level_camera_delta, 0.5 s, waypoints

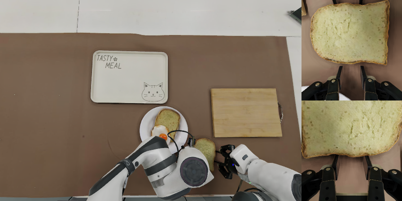R 326 743 -149, -19 98 5, 18 -1 98, 41. L 190 737 -127, 22 98 -4, -21 1 -98, 36. Camera 757, 2 99 15, 100 -2 0

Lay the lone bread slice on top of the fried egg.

R485502502498502497499 L504508506499499502499
